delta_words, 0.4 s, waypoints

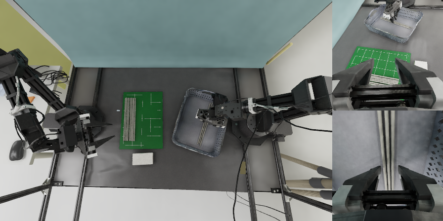R 230 786 158, 2 100 -1, 93 -2 -37, 33. L -214 542 73, 84 46 29, 27 13 -96, 39. Camera 809, 0 96 27, 100 0 0

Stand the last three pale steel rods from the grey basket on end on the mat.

R left 1 down 11 away 1 tipaway 0 open 1 L right 0 open 1
